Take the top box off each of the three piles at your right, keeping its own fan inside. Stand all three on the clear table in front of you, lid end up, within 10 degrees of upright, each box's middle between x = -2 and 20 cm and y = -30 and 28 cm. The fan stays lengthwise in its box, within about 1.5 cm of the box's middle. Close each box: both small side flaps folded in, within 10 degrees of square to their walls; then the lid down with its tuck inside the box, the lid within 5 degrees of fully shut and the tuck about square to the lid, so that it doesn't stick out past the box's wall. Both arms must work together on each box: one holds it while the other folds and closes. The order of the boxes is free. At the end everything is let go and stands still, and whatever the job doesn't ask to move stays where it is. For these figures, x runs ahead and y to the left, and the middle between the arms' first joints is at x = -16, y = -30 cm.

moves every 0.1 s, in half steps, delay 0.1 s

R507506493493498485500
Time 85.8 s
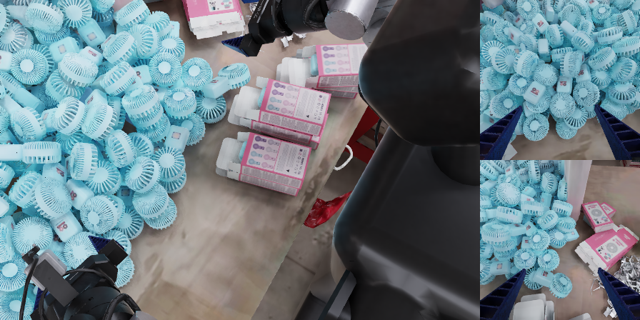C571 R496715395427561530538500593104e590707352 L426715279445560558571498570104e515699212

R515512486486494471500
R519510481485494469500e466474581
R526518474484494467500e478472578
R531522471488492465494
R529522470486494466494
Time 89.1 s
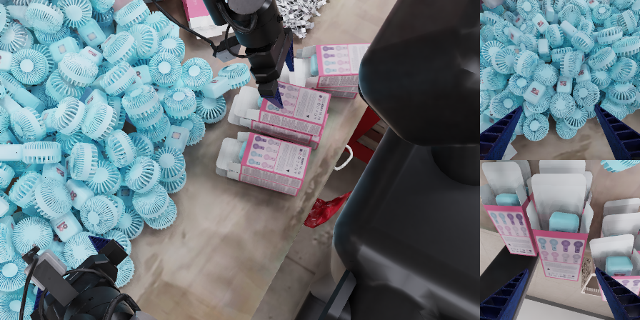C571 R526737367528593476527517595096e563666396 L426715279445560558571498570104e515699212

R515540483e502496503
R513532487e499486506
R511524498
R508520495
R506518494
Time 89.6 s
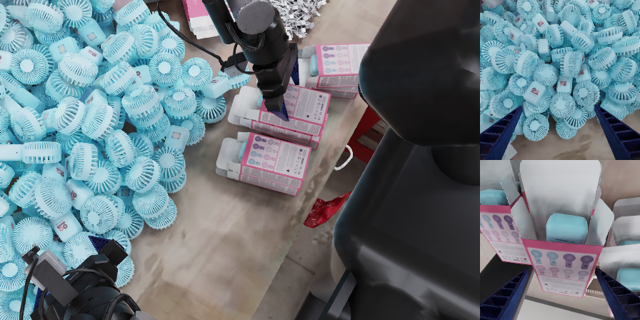C571 R529746364528593476527517595096e564666396 L426715279445560558571498570104e515699212

R506516494e496492500
R506514494e495488503
R506510501
R503510498
R503510498
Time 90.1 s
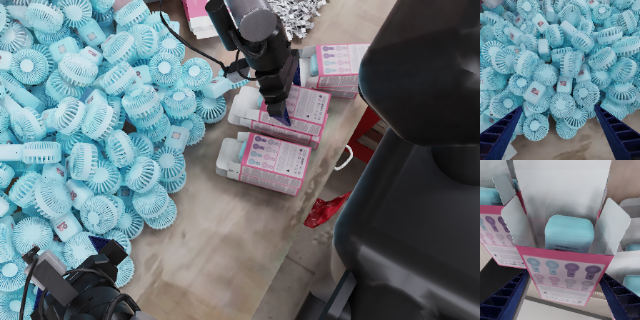C571 R530749363528593475527517595096e564666396 L426715279445560558571498570104e515699212

R505510497
R502506496500498500460
R501504497500498500460
R501502497500498500460
R501502497500498500460
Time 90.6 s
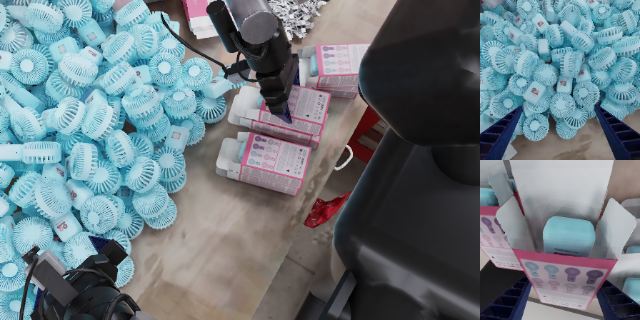C571 R530750363528593476527516595078e564666396 L426715279445560558571498570104e515699212

R501502497499498498460
R501502497499498498460
hold
hold
hold
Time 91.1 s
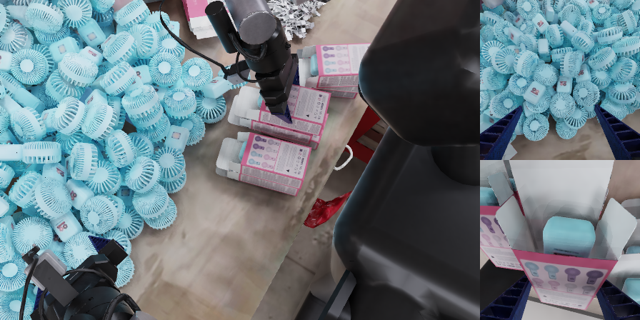C571 R530750363529593476526516595078e564666396 L426715279445560558571498570104e515699212

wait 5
R500482496
R499460494
R492440495499496513490
R491430494497492525490
R493434493497490525490
R483450473497490525490
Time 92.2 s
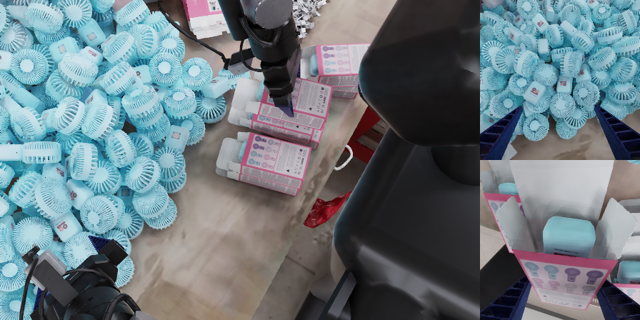C571 R529738362520595476521520596078e568660400 L426715279445560558571498570104e515699212

R469460454496490528490
R472470459498490523490
R469484458497490521490 L504502500499492491500
R458494448497490525490 L508504497497482483500
R462498443496490524490 L508500502498484485500
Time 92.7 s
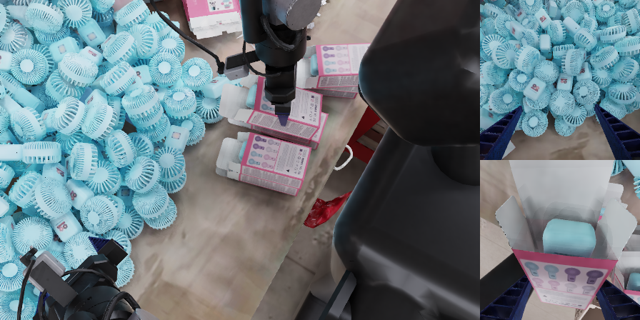C571 R521731352500597475508525596078e571658402 L426716278445563555567495574104e513699213

R465498444495490522490 L515500502498484485500
R461498442496490524490 L520504497496482482500
R465498444498490523490 L518502503497486483500
R467500443498490523490 L517504501498484485500
R463500441496490524490 L520506497497482483500
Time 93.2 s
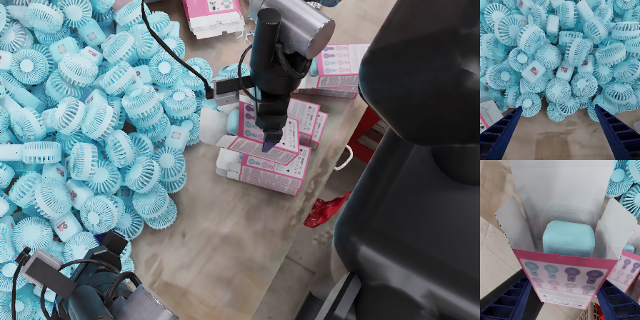C571 R510730338481594472494528596078e568662399 L430717277448573544552487584104e508699217

R467500443495490522490 L519504500497484483500e474484493
R465500444495490522490 L517502501497484483500e469478484
R463500441496490524490 L521506496496484482500
R467498443497492521490e491540475 L521506499497484483500
R468500442495490522490e492544472 L518506498497482483500e471478492
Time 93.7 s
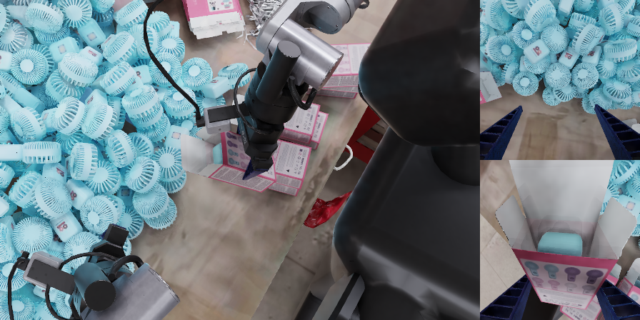C571 R500731324464587467479527594078e564669395 L435719276455583533535482592104e501696217

R463500441494490525490 L519508500498482482500e467472485
R468504445497492521490 L517508494495484484500
R468512445497492521490 L520508497496484482500
R466522446496490524490 L520506497497482480500e465462482
R471526450497490521490 L516506495497482483500e467456474
